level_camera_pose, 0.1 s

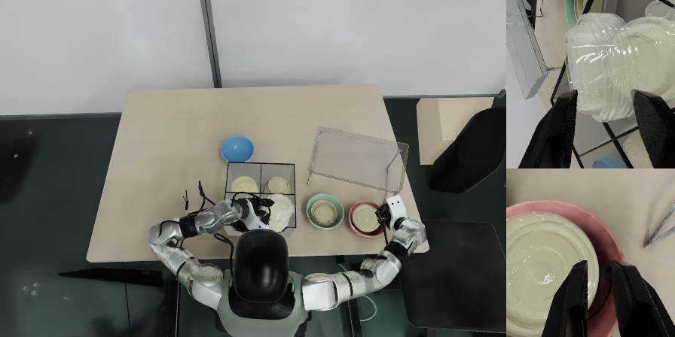R 435 1013 406, -23 72 66, 95 0 33, 18. L 41 909 382, 72 61 32, -49 78 -38, 41. Camera 1078, -1 86 50, 100 1 0
R609753352477572566595500533018 L510727346572561532451578462041

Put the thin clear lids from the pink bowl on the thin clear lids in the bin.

R608755352477571566595500532000 L510728345572561531450578463000
